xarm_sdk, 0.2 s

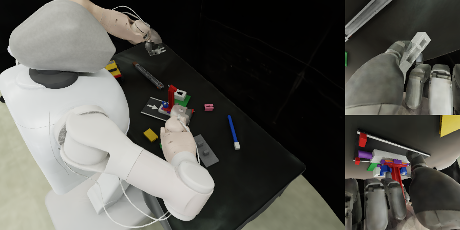R 386 -65 67, 16 38 -91, -92 -28 -28, 58, tips -54 -63 201, -50 -132 201, -22 -78 97, -3 -80 91, 16 -85 80. L 567 364 102, 0 23 -97, 96 27 6, 19, tips -41 83 193, -41 112 195, -25 78 97, -3 80 93, 15 86 83. Camera -18 -594 950, 36 49 -79, 80 -61 -1
right.set_servo_cartesian([385.9, -65.0, 67.3, -162.7, 17.7, -67.6])
right.set_gripper_position(517)
right.move_thumb(-53.8, -63.3, 201.5)
right.move_index(-49.7, -132.3, 200.9)
right.move_middle(-21.8, -78.3, 97.3)
right.move_ring(-2.6, -79.6, 90.7)
right.move_little(15.7, -85.5, 80.2)
left.set_servo_cartesian([567.4, 363.9, 102.4, 176.6, -12.7, 106.3])
left.set_gripper_position(166)
left.move_thumb(-41.2, 82.6, 193.5)
left.move_index(-41.1, 111.9, 194.6)
left.move_middle(-24.6, 78.4, 97.5)
left.move_ring(-2.9, 80.1, 93.4)
left.move_little(15.0, 85.5, 82.9)

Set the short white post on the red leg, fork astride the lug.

right.set_servo_cartesian([385.8, -65.0, 67.3, -162.6, 17.7, -67.6])
right.set_gripper_position(539)
right.move_thumb(-53.5, -64.1, 201.5)
right.move_index(-49.6, -132.0, 200.9)
left.set_servo_cartesian([572.6, 331.1, 81.6, 175.7, -0.6, 109.9])
left.set_gripper_position(16)
left.move_thumb(-41.3, 82.5, 193.5)
left.move_index(-41.4, 112.6, 194.8)
left.move_middle(-24.7, 78.4, 97.4)
